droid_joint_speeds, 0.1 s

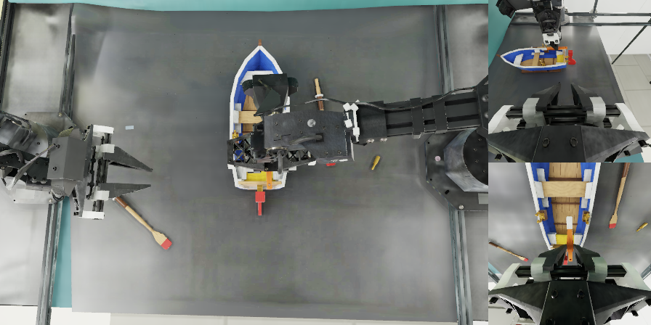R joints 3 17 1 1 70 89, -21 -31 109, -1 1 -100, 6 -100 -2, 14. L joints -30 -41 66 66 26 -80, -63 189 177, -3 -85 -53, -100 3 0, 22. Camera -149 -8 816, 18 3 -98, 2 -100 -3

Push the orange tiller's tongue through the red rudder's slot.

[0.00, 0.10, -0.08, 0.00, -0.01, 0.13, 1.00, 0.00, 0.00, 0.00, 0.00, 0.00, 0.00, 0.71]
